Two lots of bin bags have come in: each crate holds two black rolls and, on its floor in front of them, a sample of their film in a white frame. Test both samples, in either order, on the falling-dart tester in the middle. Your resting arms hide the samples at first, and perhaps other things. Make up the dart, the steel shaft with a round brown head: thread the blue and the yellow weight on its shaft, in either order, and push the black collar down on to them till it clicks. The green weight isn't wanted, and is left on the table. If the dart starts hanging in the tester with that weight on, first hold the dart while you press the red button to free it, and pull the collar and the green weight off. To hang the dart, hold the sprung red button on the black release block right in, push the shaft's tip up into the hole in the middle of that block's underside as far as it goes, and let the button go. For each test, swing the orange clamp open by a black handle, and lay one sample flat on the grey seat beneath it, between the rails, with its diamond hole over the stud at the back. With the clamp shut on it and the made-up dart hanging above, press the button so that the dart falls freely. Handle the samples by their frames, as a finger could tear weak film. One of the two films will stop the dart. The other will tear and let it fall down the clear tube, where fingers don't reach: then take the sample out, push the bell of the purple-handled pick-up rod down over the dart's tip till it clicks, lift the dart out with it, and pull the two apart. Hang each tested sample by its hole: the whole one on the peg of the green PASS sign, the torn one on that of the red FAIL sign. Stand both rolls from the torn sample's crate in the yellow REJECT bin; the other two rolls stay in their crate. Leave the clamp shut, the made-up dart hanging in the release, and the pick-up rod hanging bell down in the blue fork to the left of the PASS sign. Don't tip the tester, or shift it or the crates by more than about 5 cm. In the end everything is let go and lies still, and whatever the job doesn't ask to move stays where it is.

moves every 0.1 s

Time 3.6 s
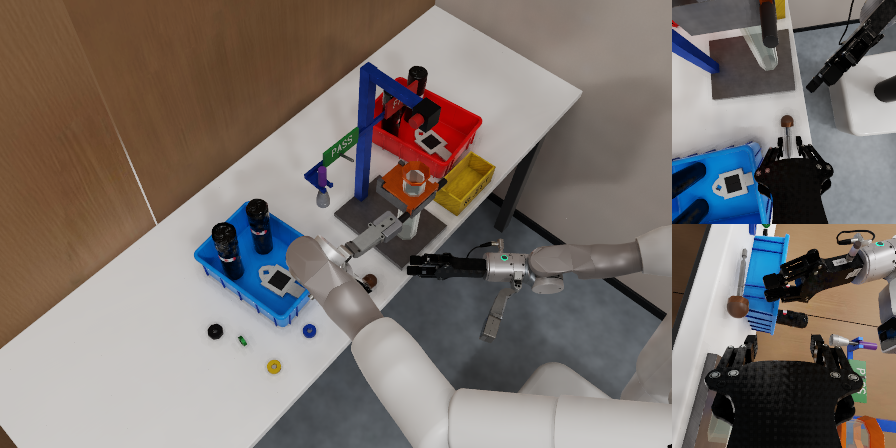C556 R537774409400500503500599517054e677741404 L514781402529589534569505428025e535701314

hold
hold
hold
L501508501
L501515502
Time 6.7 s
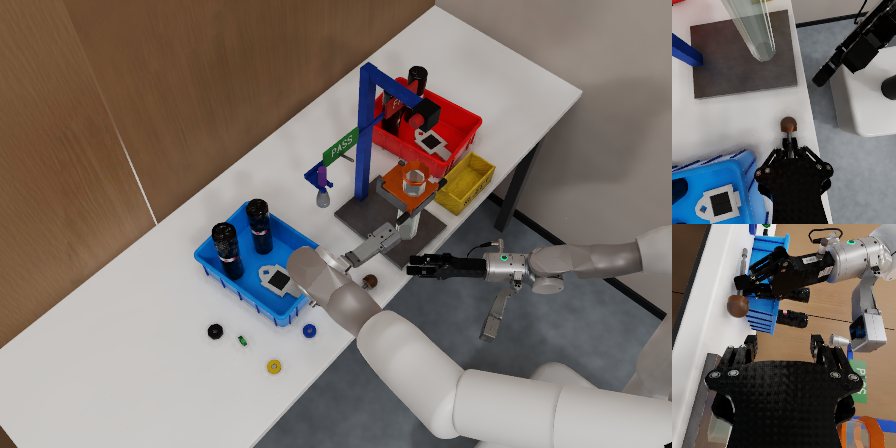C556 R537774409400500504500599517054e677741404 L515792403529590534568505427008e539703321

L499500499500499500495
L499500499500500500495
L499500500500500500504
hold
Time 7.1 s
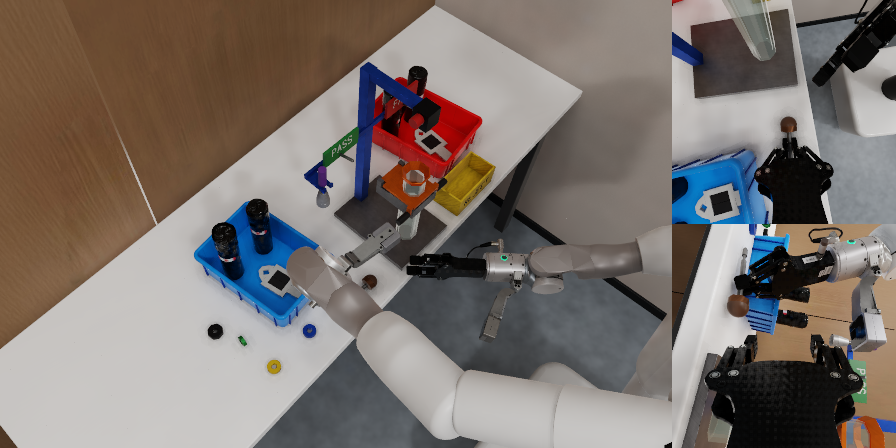C556 R537774409400500504500599517054e677741404 L515792403529590534568505427008e539703321

hold
hold
L500493499500500500490
L500486499
L501479500501496500493
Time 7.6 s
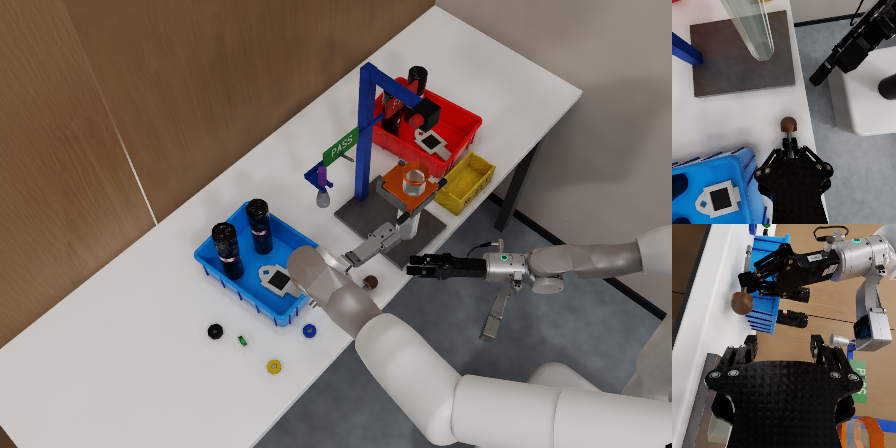C556 R537774409400500504500599517054e677741404 L515790402529590533569504428008e537703318

L502474502502493500493
L504479502502488499493
L506487501502483498493
L508491499502482497493
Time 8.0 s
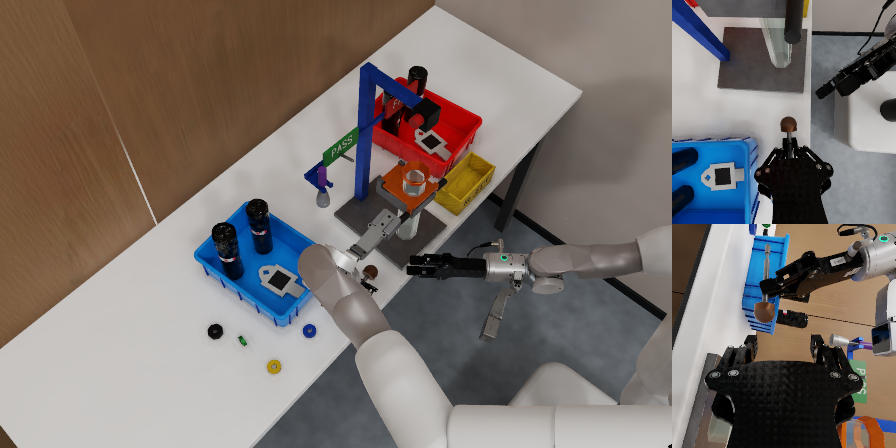C556 R537774409400500504500599517054e677741404 L516783403522589540583504444008e534703307

L508491498502482497493
L508490499502482498493
L509490499502482498493
L509490499501482497493
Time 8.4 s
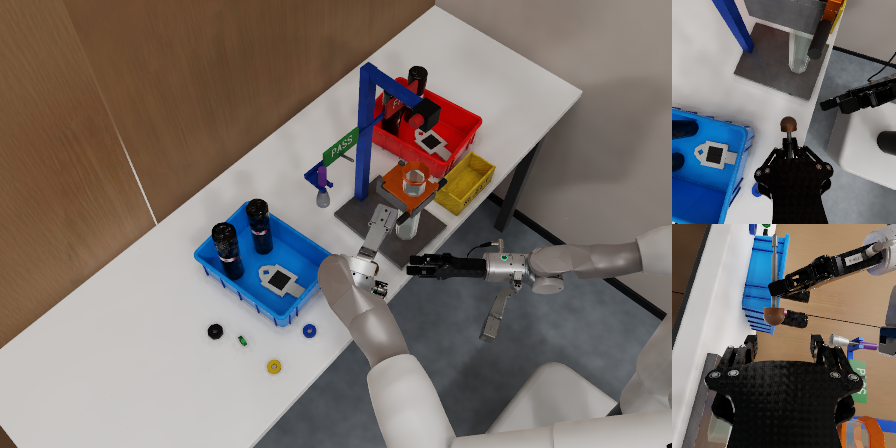C556 R537774409400500504500599517054e677741404 L518780402512588546595503470008e535707297

L508491499501481497493e506510483
R494500500 L508490500502481498493
R487500500 L509491499502482498493
R477500501 L508494500502490498493
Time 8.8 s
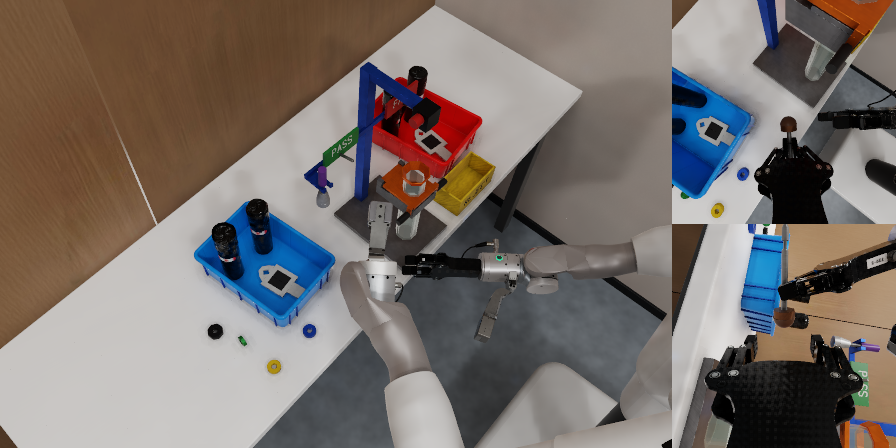C556 R533774409400500504500599517054e674741404 L520777401501587549600501496008e538712292

R473500501 L506497501
R480499500 L502497502
R483499500 L501497502
R484500500 L501497502e496494500
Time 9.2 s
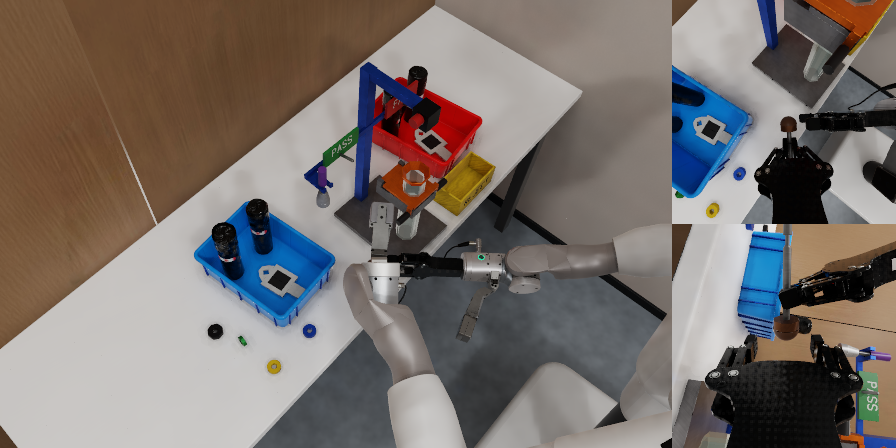C556 R526774409400500504501599517054e666741403 L520777401501587549600500497008e539713292

R485498500 L501497502e495493500
R488499500 L498497500
R490500500 L500498501
R494500499
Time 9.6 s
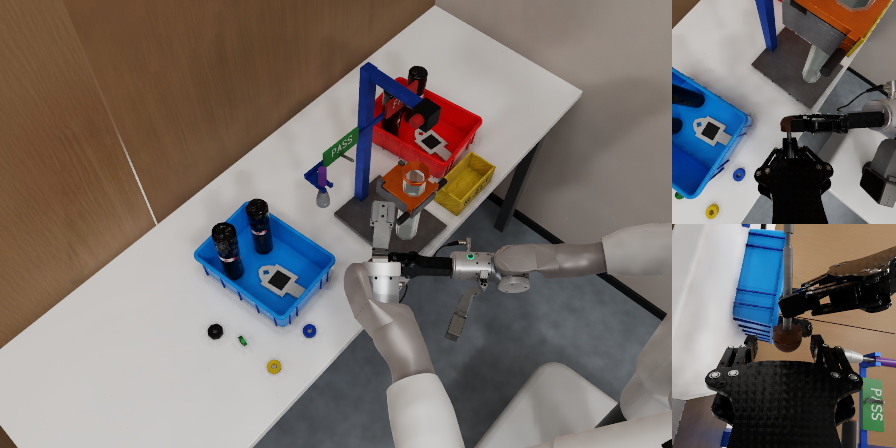C556 R520774410400500504500599517054e660740402 L521776402502587550600500497008e538712291

R495500499
R494500500
R493499500
R492499500
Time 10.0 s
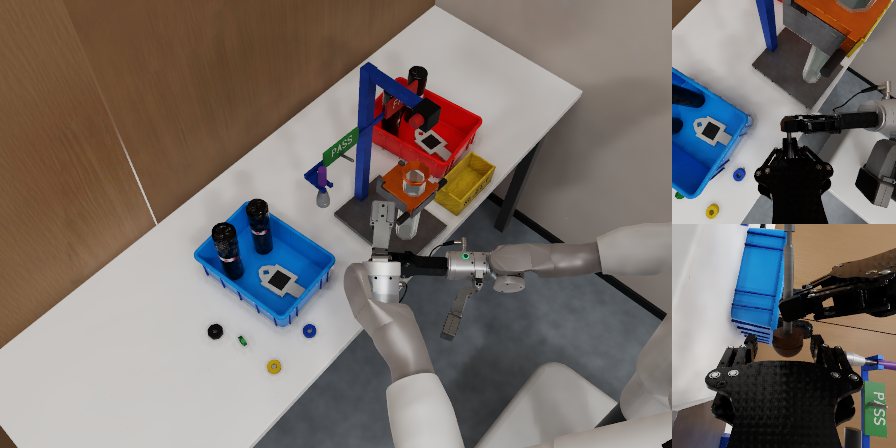C556 R518774410400500504501599517054e658739402 L521776402502587550600500497008e538711291

R494500499 Le496493500
R497500499 Le496493500
Re499498505 L497500499
Re500498505
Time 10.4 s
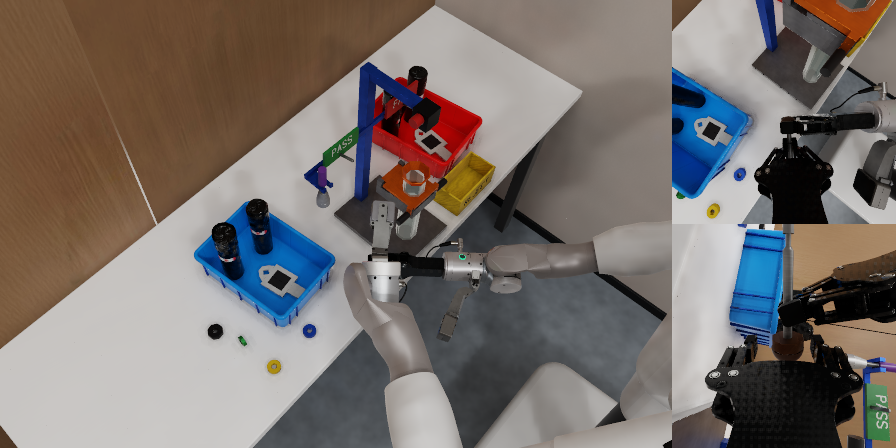C556 R517774409400500504500599516054e656739403 L520776402502587550600500497008e537710291

hold
hold
hold
hold
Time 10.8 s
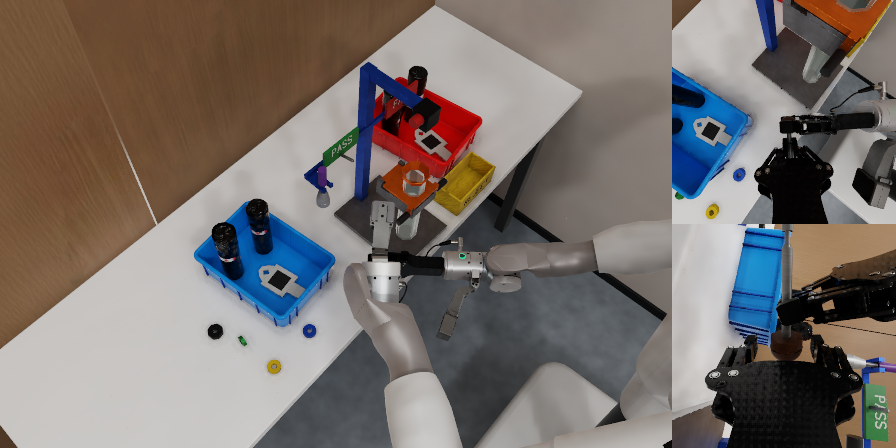C556 R517774409400500504500599517054e656739403 L521776402502587550600500497008e537710291

hold
hold
hold
hold
R500499500500500500460
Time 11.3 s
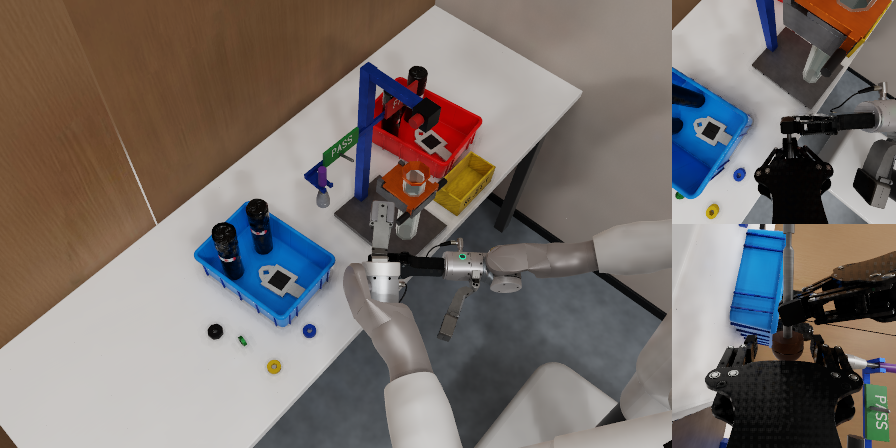C556 R517774409400500503500599517047e656739403 L521776402502587550600500497008e537710291

R500499500500500500460
R500498499500500500460
R500500499500501500471
R500500499500501500471
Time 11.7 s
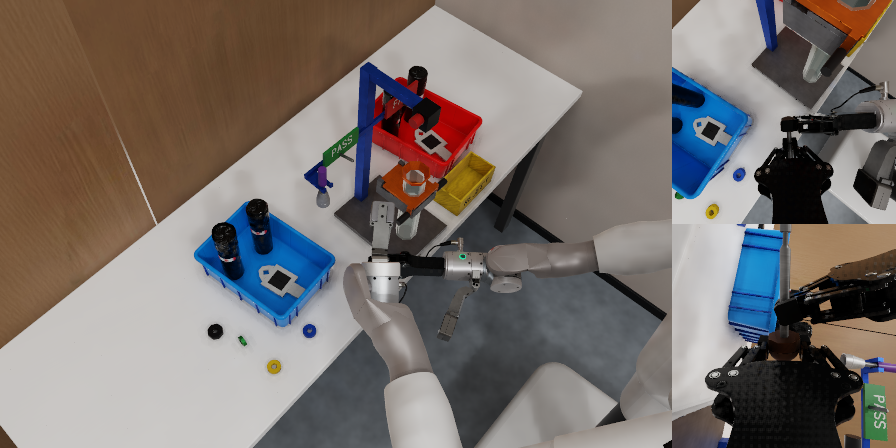C556 R517773409400499504500599517030e656739403 L521777402502587550600500497008e537710291

R500500499500500500471
hold
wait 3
L500499500500500500540
L500499500500500500540
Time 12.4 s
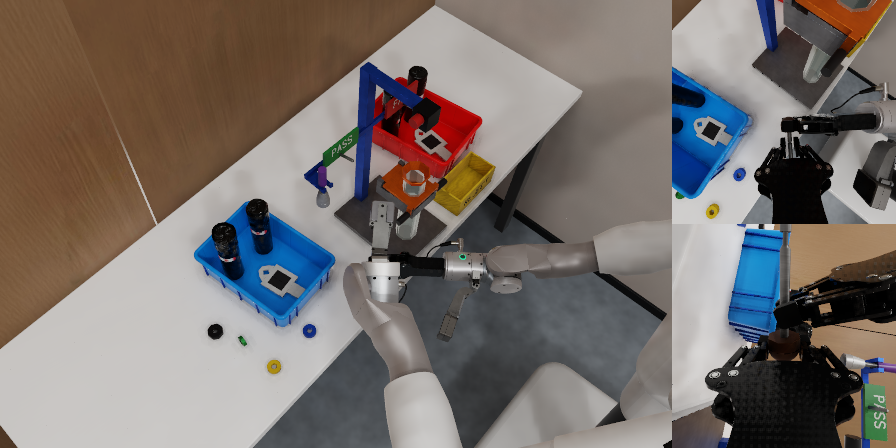C556 R517774409400500504500599517030e656739403 L520776402502587550600500497025e537710291

L500500500500500500533
L501501500500500500513
hold
hold
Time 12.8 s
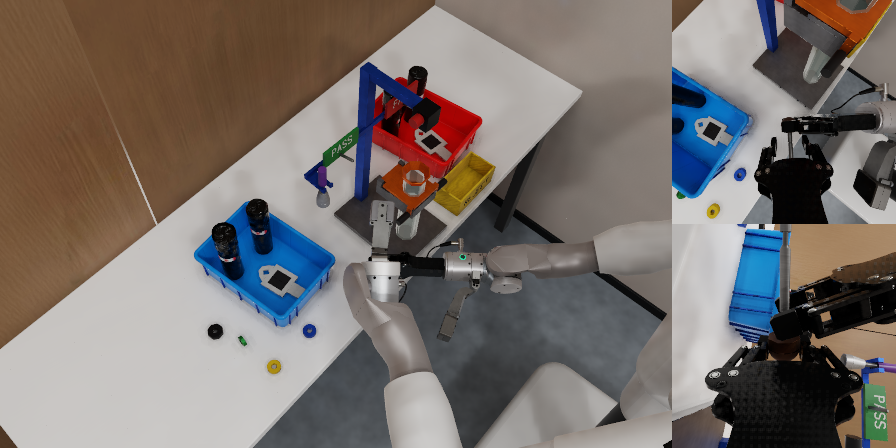C556 R517774409400500504500599517030e656739403 L520776402502586550600500497047e537709291

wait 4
L500492495
L500484490
L490484485501496501500
L483489481503492501500
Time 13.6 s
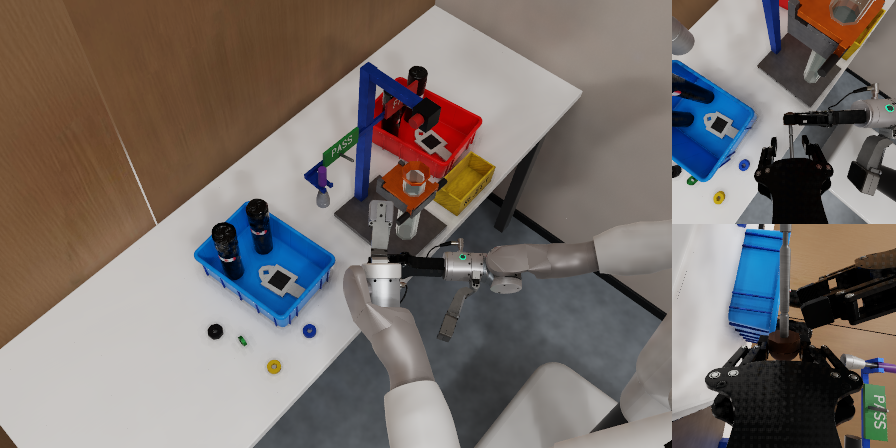C556 R517774409400500504500599517030e656739403 L518771398499586552600500501047e537709286

L476502480505488501500
L472512481506485502500
L473517480506484501500e511508477
L474517480506484501500e511506479
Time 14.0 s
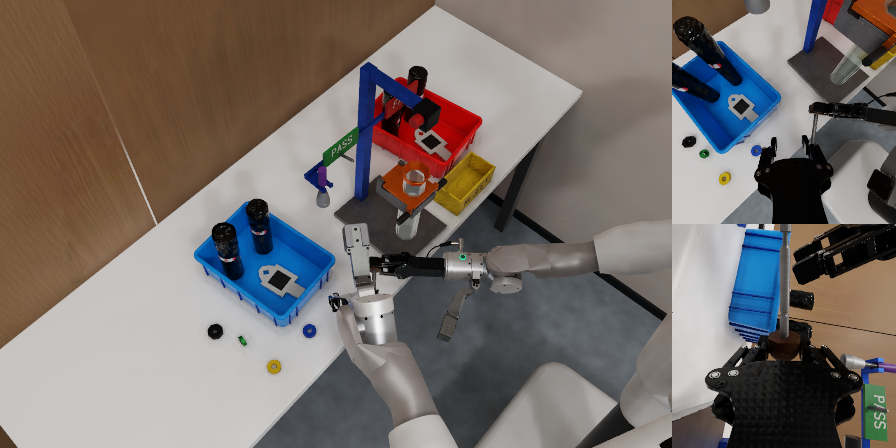C556 R517774409400500504500599517030e656739403 L507774391485580558597502522047e541712277

L471516480505484502500
Re500498506 L475515483505486501500
Re499497507 L484512487503491500500
R500498500491500501490 L487510490503492500500
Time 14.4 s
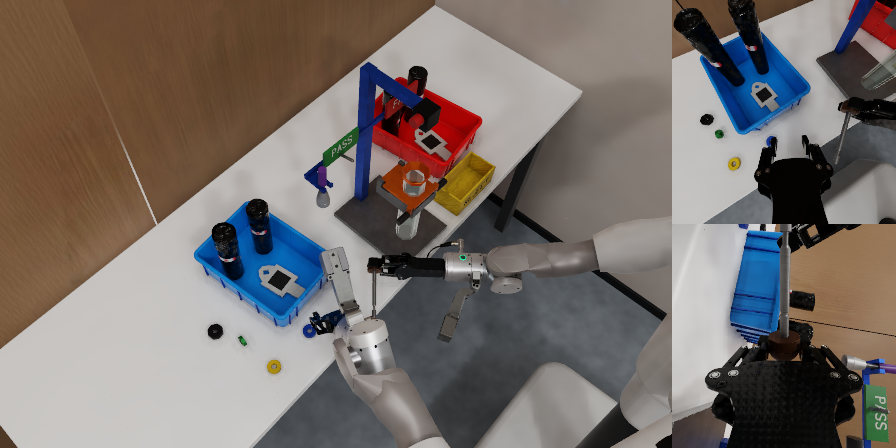C556 R517774409400500504500599514030e656738404 L498778386473575560592502539047e545715272

R500499501483500501490 L486508491503492500500
R500500499483500501490 L488509491502493500500
R500501500486501500490 L490506493502494501500
R501503500489501500490 L493505495502495500500
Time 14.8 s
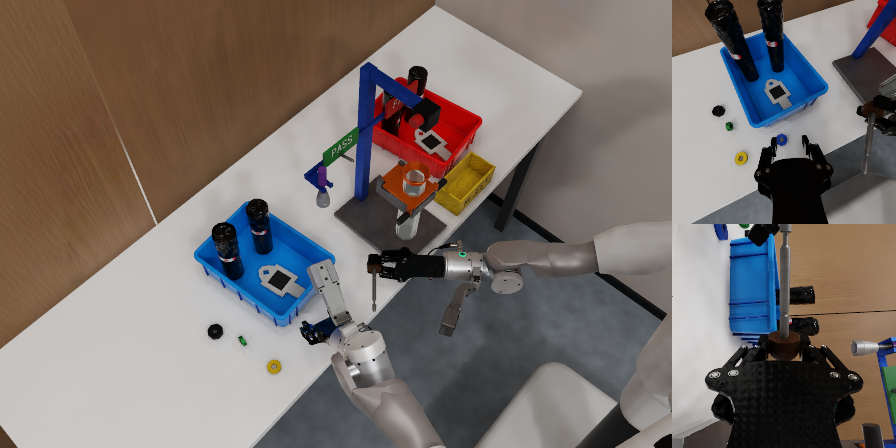C556 R517773409400499504499600493030e656739402 L493780383467573560588501548047e547717271

R501502499493500500490 L496504497
R500502499489500500490 L495504497501498500500
R500502500483500500490 L494503497502497500500
R500503500482500500490e499499501 L494504496501497500500
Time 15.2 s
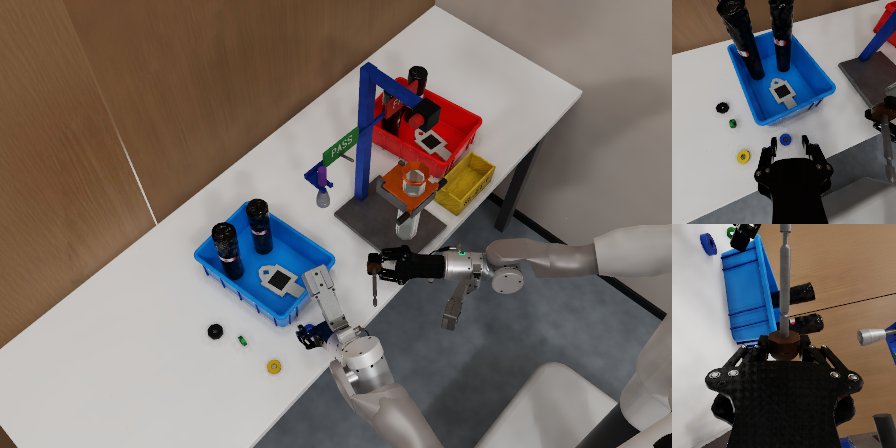C556 R517773409400499504498596474030e656740401 L491781381464572560586500551047e548718270

R501503501482501500490e499499502 L494504496501497500500
R500503499488500500490 L495503497501497500500
R500503499478500500490 L498502498
R500504500465500500490
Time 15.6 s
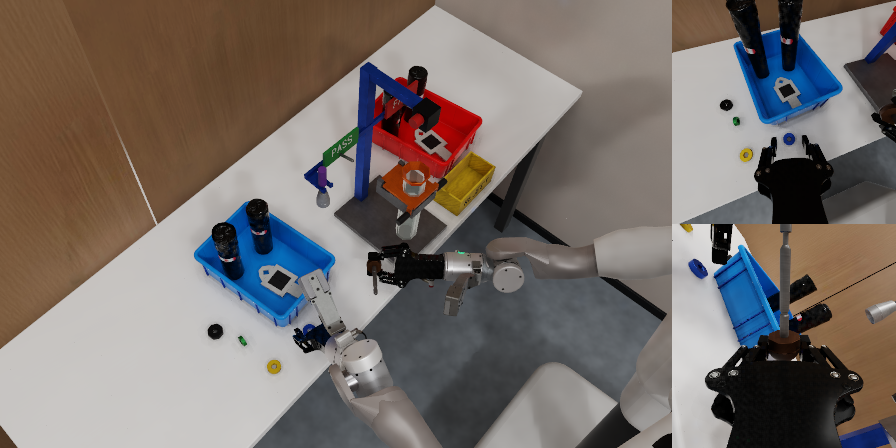C556 R517773409400500504498587451030e656740400 L489782380463571560584500554047e549718270

R501503500462500501490
R501503500461500501490
R501503500461500501490
R500503499461501501490e499501495
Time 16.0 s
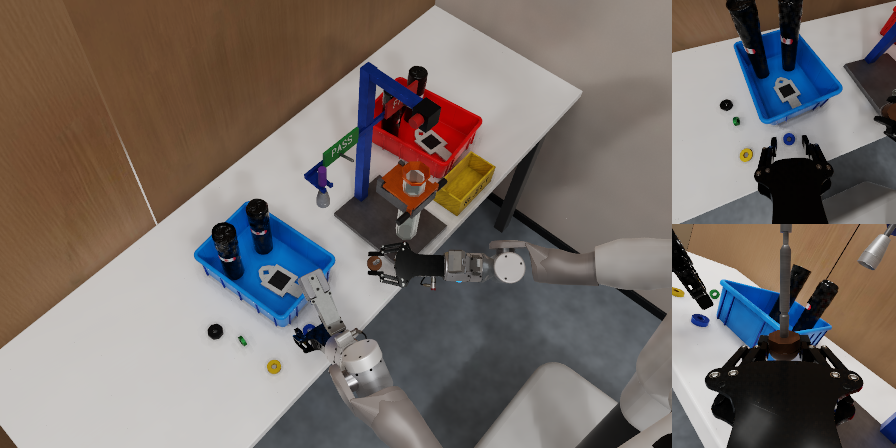C556 R517773410400499504496539408030e656741394 L489782380463571560584500554047e549718270

R500504499461501501490e499500497
R500505496463498500490
R500504498479499500490
R500503498494500499490
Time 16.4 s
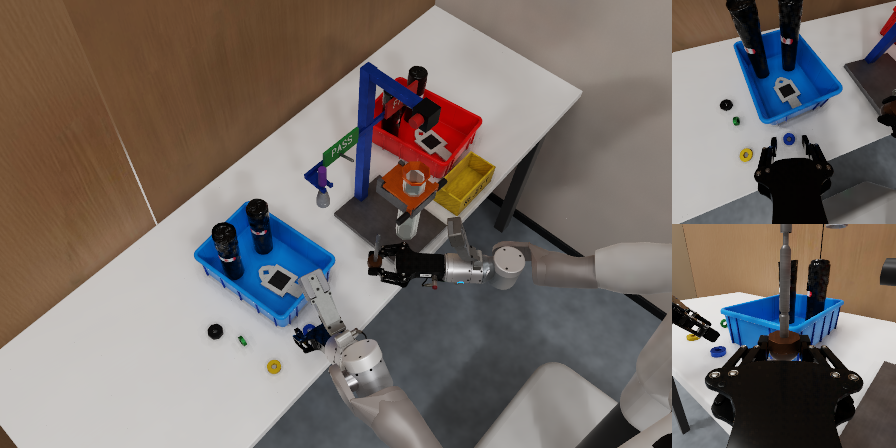C556 R517773410400500504496501400030e655742392 L489782380463571560584499554047e549718270

R499502497
R499501497
R500501498
R500502498
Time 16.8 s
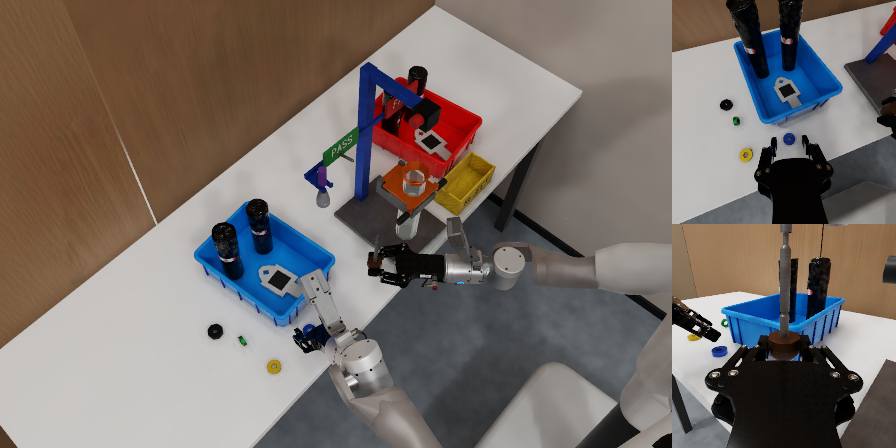C556 R517773409400500504496500400030e655742392 L489782380463571560584499554047e549718270

R500502498
hold
hold
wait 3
L499508503
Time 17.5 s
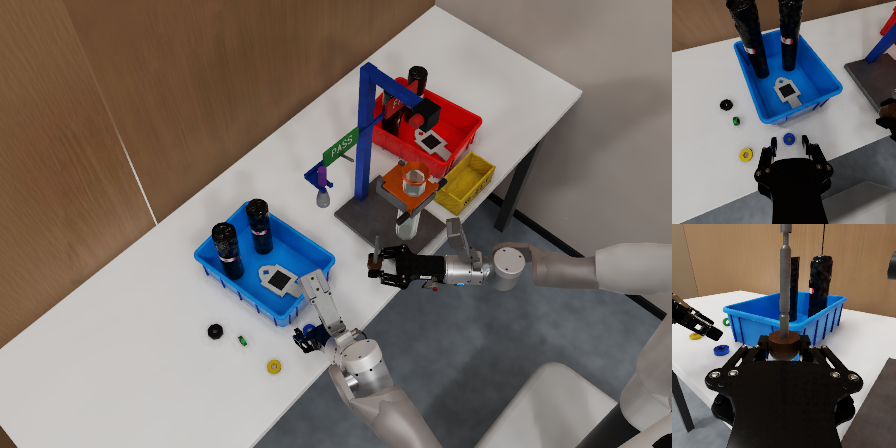C556 R517774409400501504496499400030e656742392 L489783381462571560584499554047e549718271

L498513506
L498513507
L498508506
L498507503
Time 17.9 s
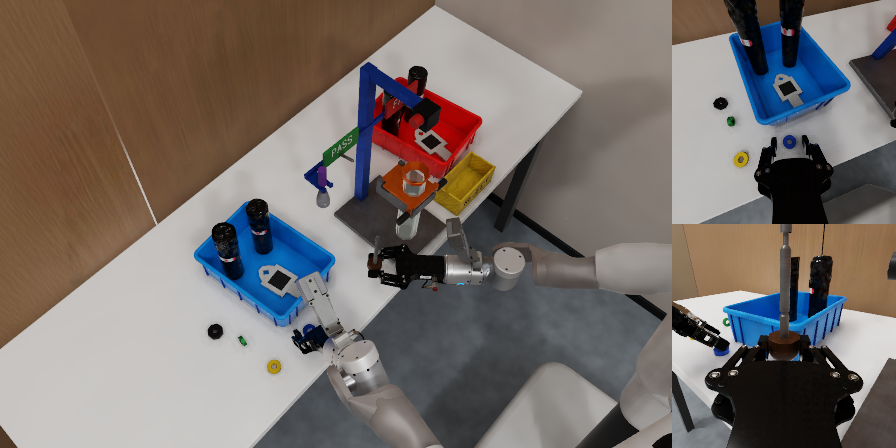C556 R517774409400501504496499400030e656742392 L488788382463571559584499554047e549720274

L499507502
L500507502
L500506502
L500506502
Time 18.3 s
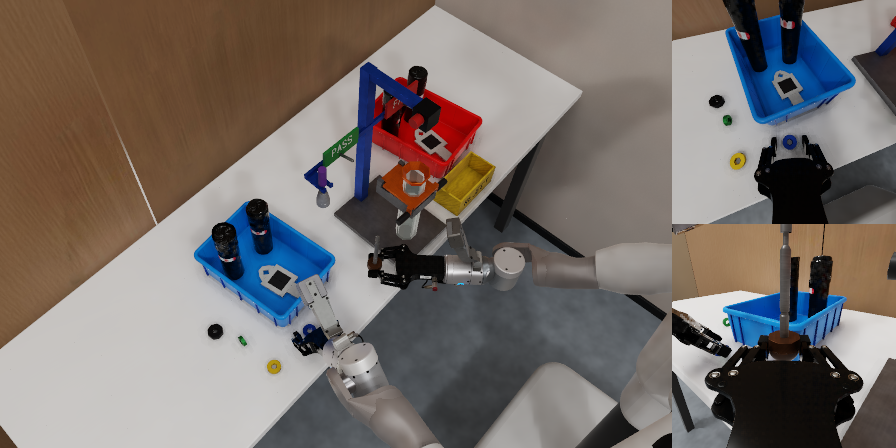C556 R517774409400501504496499400030e656742392 L488790382463571559584499554047e550721275

L500505501
L500502501
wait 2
L501502500
hold
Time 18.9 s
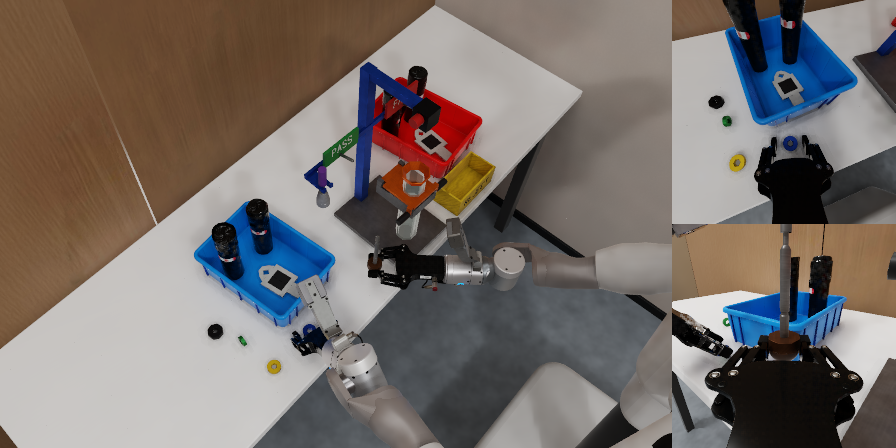C556 R517774409400501504496499400030e656742392 L488791383462571560584499554047e550721275

hold
hold
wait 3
L501501500500500501460
L501501500500500501460
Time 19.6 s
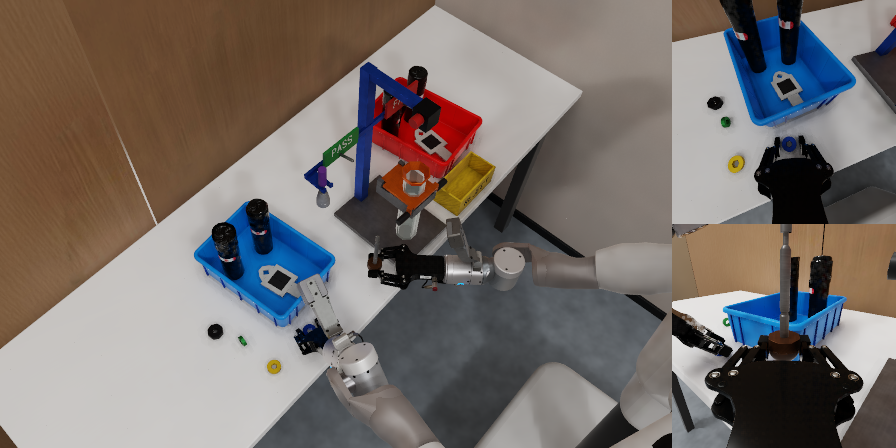C556 R517774409400501504496499400030e656742392 L488791383462570560584500554031e550721275

L500501498500500500465
L500500498500500500475
L500500499500500500474
L499500499500500500474
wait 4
L500490499
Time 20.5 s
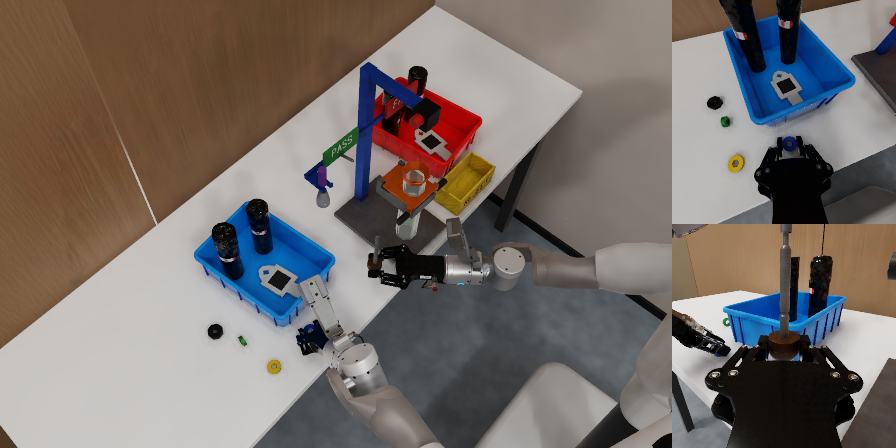C556 R517774409400501504496499400030e656742392 L488791383462571560584500553027e550721275

L500481500
L509465509501504501490
L518454517502507501490
L525450522502510501490
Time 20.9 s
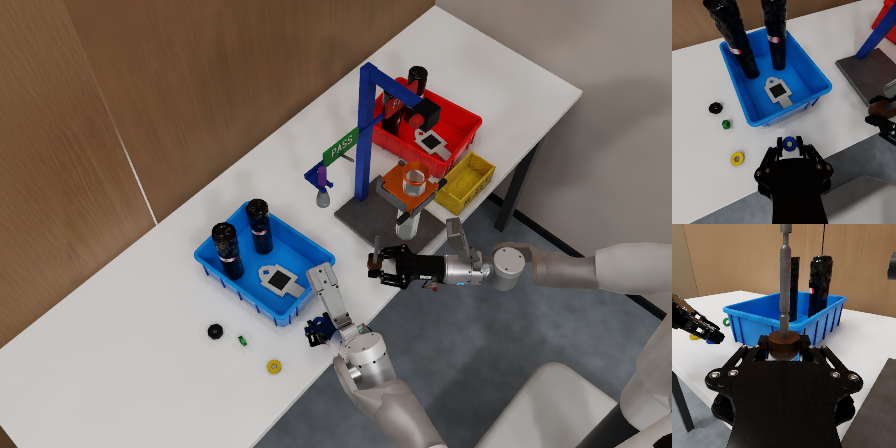C556 R517774409400501504496499400030e656742392 L494781384467573560588500548027e548718272

L527450524502512501490
L528451525503512501490
L529452525503512502490
L530452524502512502490
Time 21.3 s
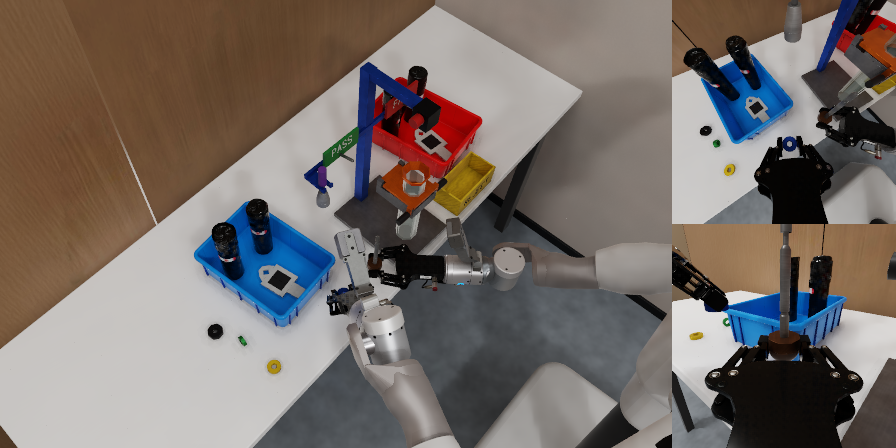C556 R517774409400501504496499400030e656742392 L505766391476572565594500535027e545715272

L531452524502512501490
L531452525503512501490
L531452524503512501490
L525460520502510501490
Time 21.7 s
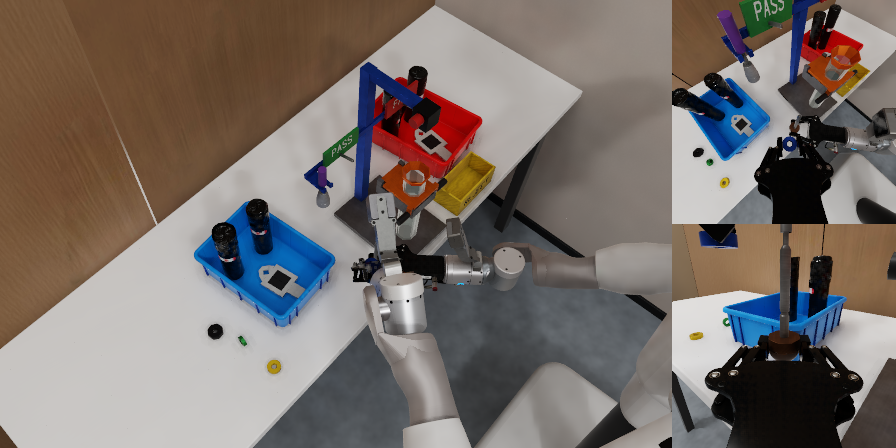C556 R517774409400501504496499400030e656742392 L519749399488572568598500518027e541711276

L517468517502507501490
L509481511502504501490e492489504
L505489507503502501490e494491500
L500493502
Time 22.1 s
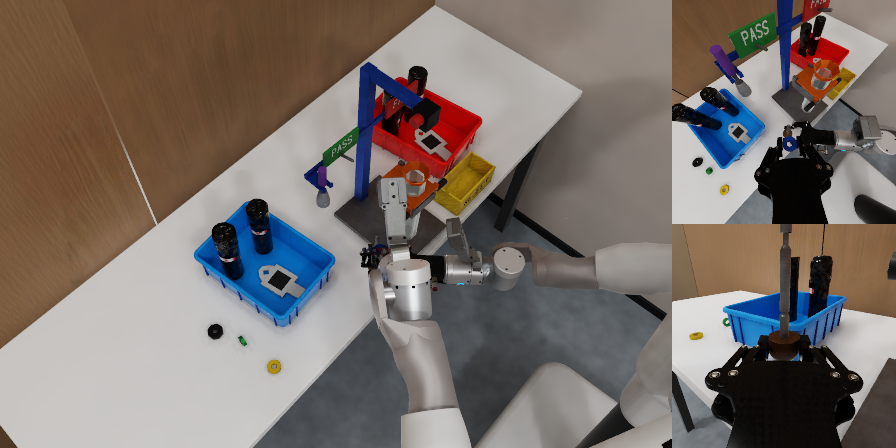C556 R517774409400501504496499400030e656742392 L522744402491572569599500513027e539709278

L501494503
L501494503
L501494503
L501495503
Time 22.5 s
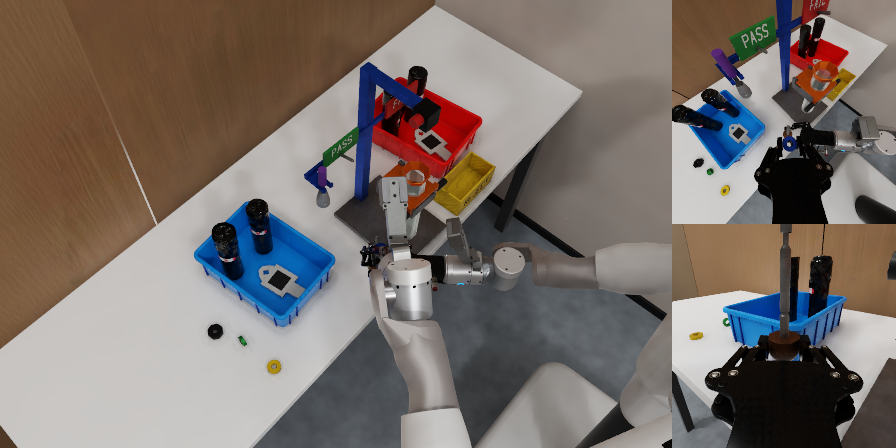C556 R517774409400501504496499400030e656742392 L522744402491571570599500513027e539708278

L501497502
L501498501
hold
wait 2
L499500509
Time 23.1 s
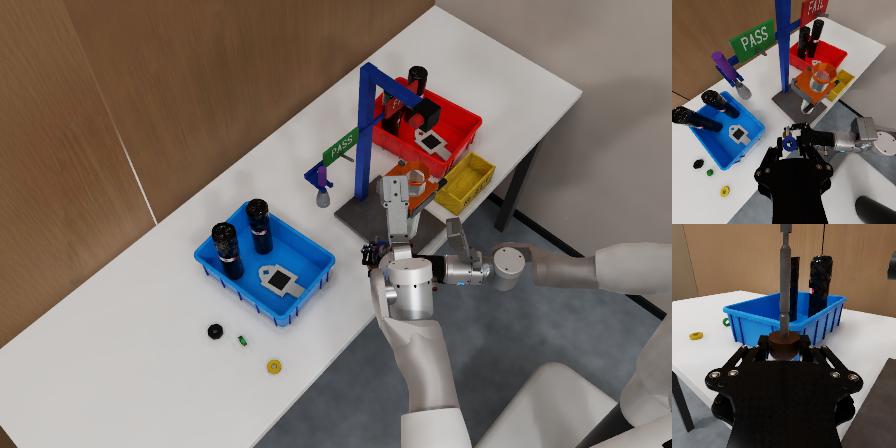C556 R517774409400501504496499400030e656742392 L522743403491571570599500513027e538708279

L498500517
L498501520
L498501517e493494516
L498501513e492490512
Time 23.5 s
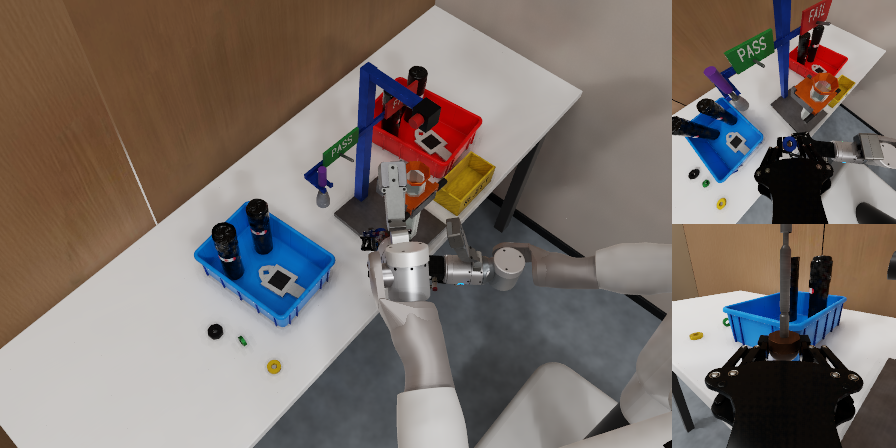C556 R517774409400501504496499400030e656742392 L522743410491570571599499513027e537708284

L497500506
L498500502
L500505500
L499508500
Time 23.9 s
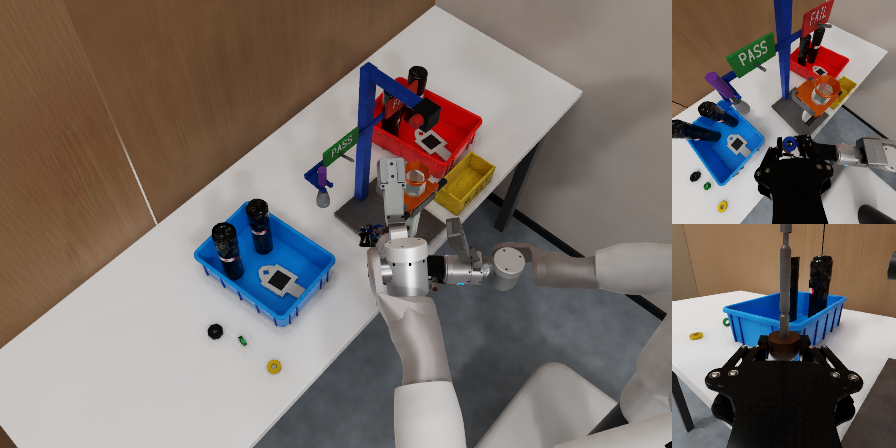C556 R517774409400501504496499400030e656742392 L521743411491570571599500513027e536707286

L499510499
L500511498
L501511498e497494498
L500512498e496493498
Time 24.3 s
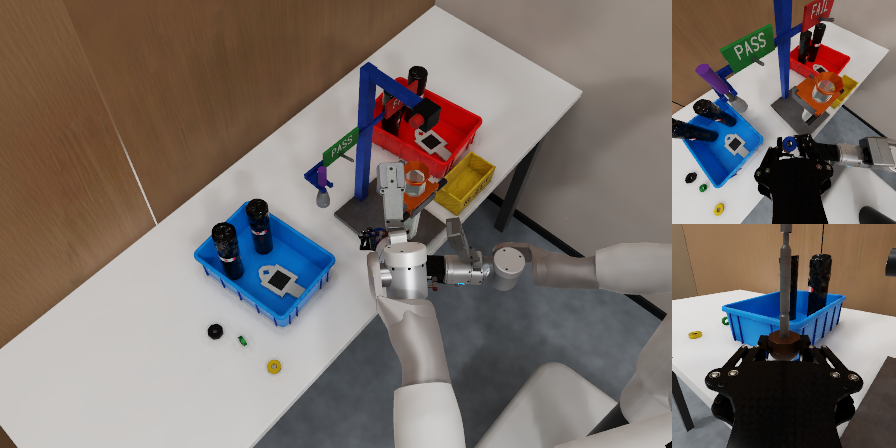C556 R517774409400501504496499400030e656742392 L521746411491570571599500513027e536706285

L498508498
R499498499 L499504498
R499498499
hold
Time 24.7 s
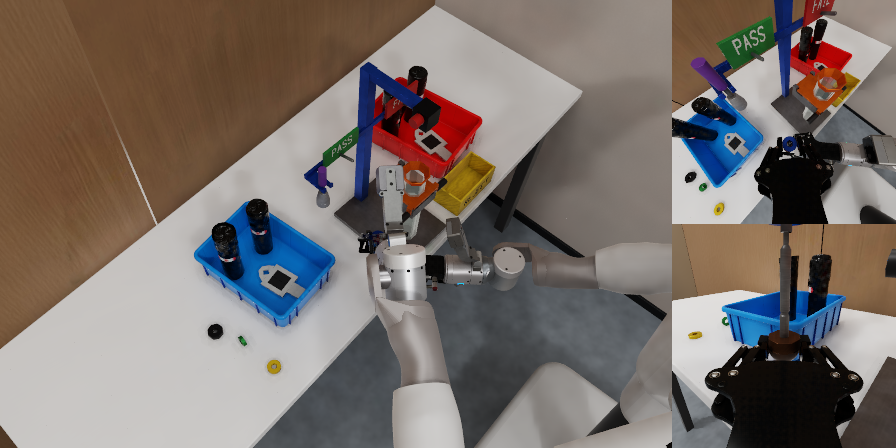C556 R517774409400501504496499400030e656742392 L521748411491570570599500513027e535705285

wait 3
L500509500
L500516499
L500525498
L501528498
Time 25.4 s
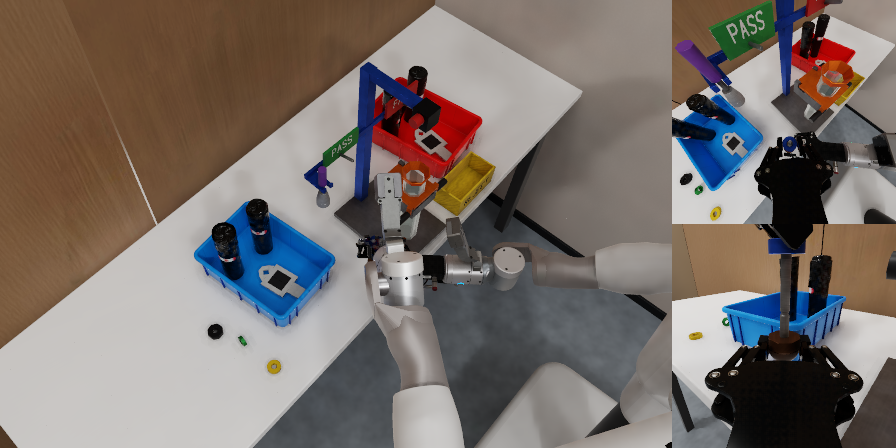C556 R517774409400501504496499400030e655742392 L520753411491570571599501513027e536706284

L501520498
L501517498
L501517499
L501519498
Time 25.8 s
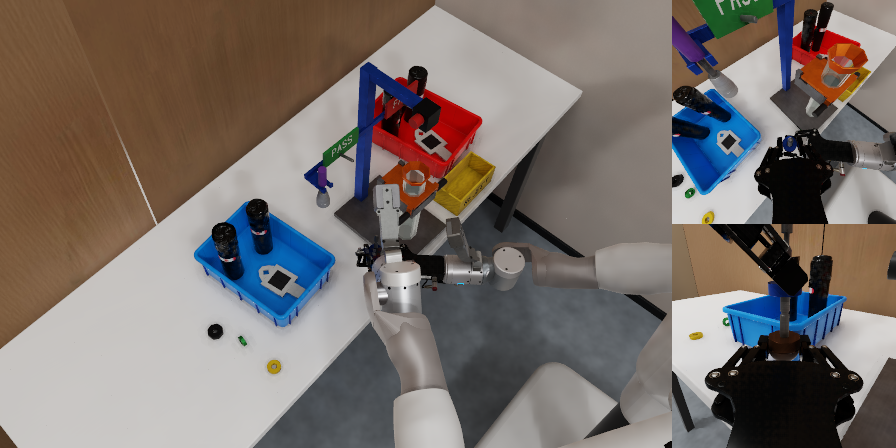C556 R517774409400501504496499400030e655742392 L520759411491570571599500513027e537708284

L501515499
L501512499
L501510499
L501510499
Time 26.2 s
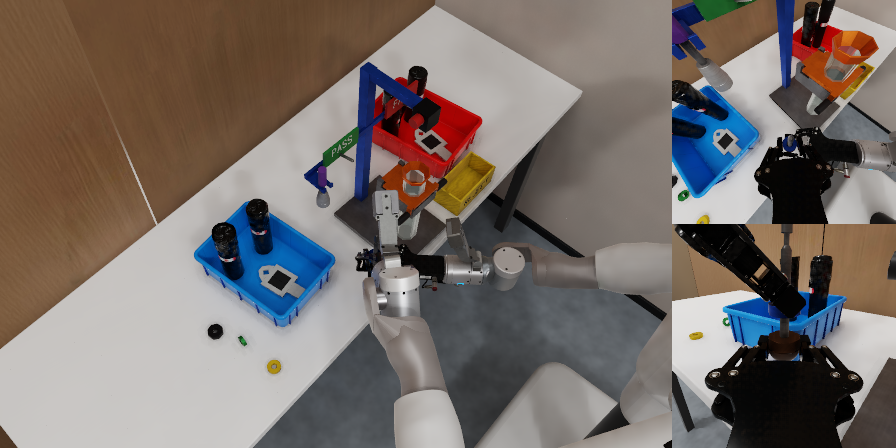C556 R517774409400501504496499400030e655742392 L520764411491570571599500513027e537709285

L501510499
L501511499
L501509499
L501506499
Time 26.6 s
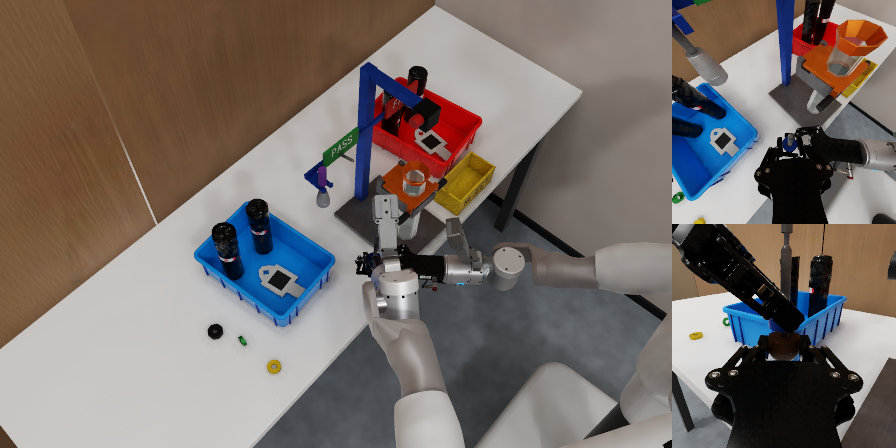C556 R517774409400501504496499400030e655742392 L520766411491570571599500513027e538710285

L501503499
L501503499
L501503499
L501502499
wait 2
L500501500499500500522
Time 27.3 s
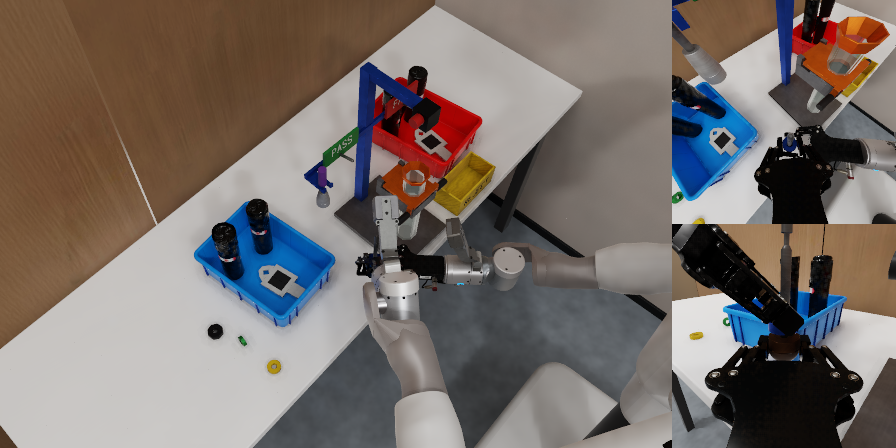C556 R517774409400501504496499400030e655742392 L521767410491571570599500513028e538710285

L500500500499500500522
L500499500500500500519
L500498501501500500505
hold
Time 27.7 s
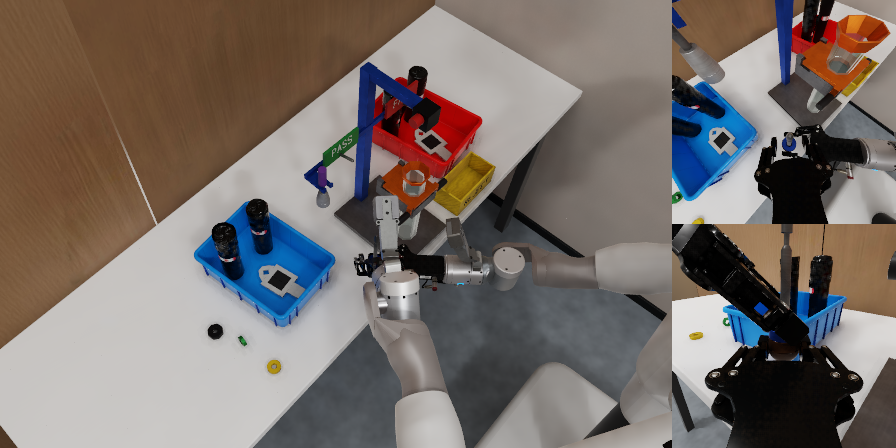C556 R517774409400501504496499400030e655742392 L521767410491571570599500513048e538710284

hold
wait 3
L501497491
L502495482
L493498473
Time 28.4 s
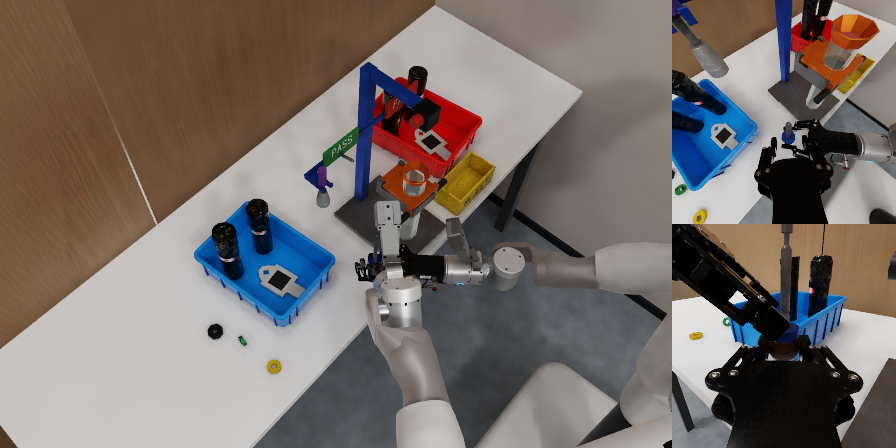C556 R517774409400501504496499400030e655742392 L521766406491571570599500512048e538708280

L485502469500499500500
L484503474
L482506479499498500500
L476509480
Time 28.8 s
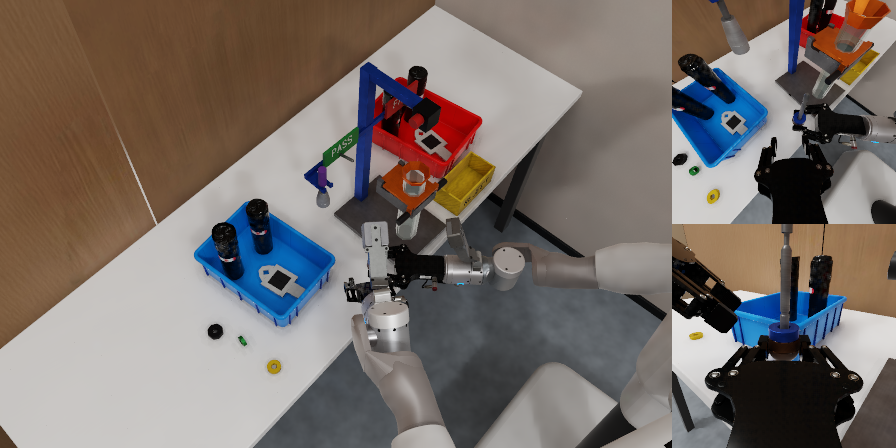C556 R517774409400501504496499400030e655742392 L515767396491571570599500514048e538704272

L471511478
L471512477499498501500
L472513476
L472513477499498500500
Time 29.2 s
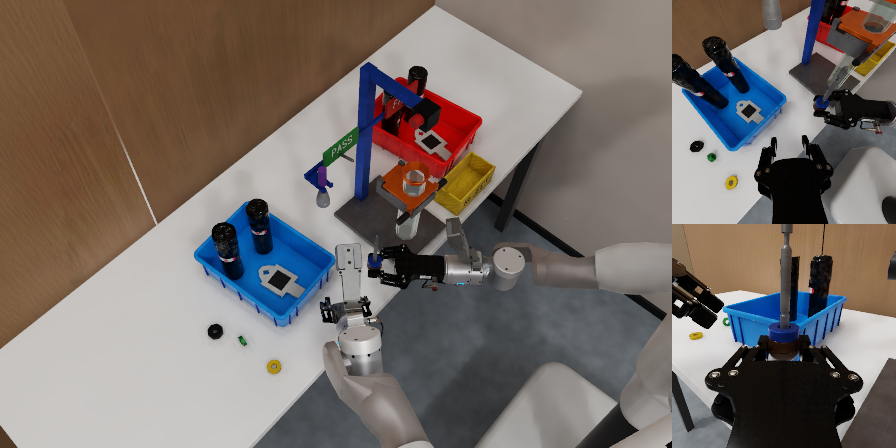C556 R517774409400501504496499400030e655742392 L503771387489570570599500515048e538702269

L471513477
L472513477500498500500
L472512477
L472513476499498500500
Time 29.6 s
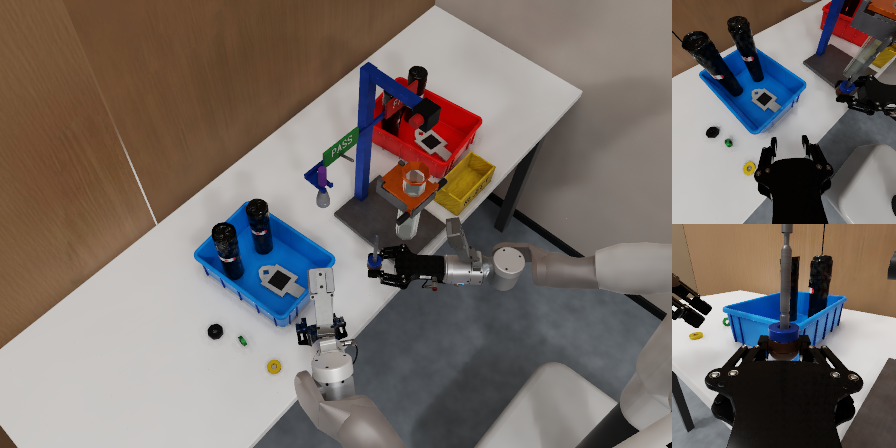C556 R517774409400501504496499400030e655742392 L492775379488570570598499517048e538700267

L471513476
L472512477499498501500
L473510480
L477508483500498501500
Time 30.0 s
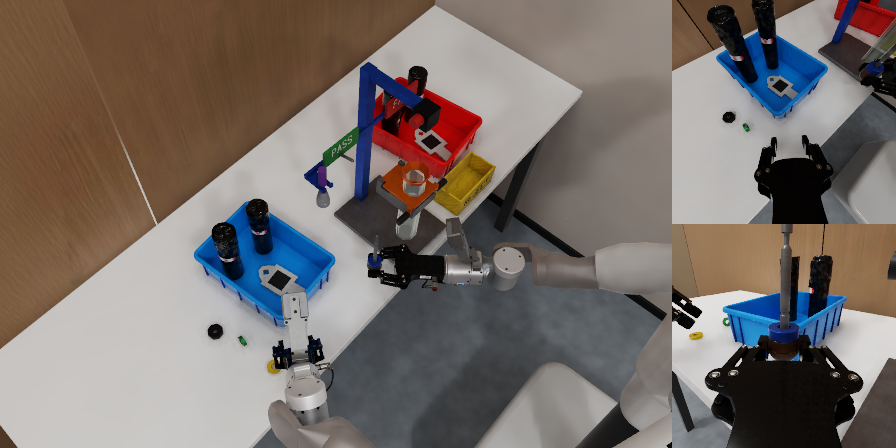C556 R517774409400501504496499400030e655742392 L483779371487571569598500519048e538700267

L481506486
L486506489
L488505492
L492503496
